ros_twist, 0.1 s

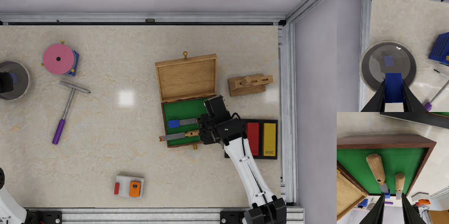R 349 -217 107, 0 30 -95, -99 -13 -4, 33. L 519 473 105, 29 5 -96, 17 -99 0, 28. Camera 355 -94 1230, 5 -1 -100, 0 -100 1

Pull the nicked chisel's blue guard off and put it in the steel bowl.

right_twist: {linear: {x: 0.068, y: -0.055, z: 0.047}, angular: {x: 0.01, y: -0.07, z: -0.05}}
right_gripper: {position: 0.034}
left_twist: {linear: {x: 0.002, y: 0.000, z: -0.080}, angular: {x: 0.01, y: 0.02, z: 0.01}}
left_gripper: {position: 0.000}
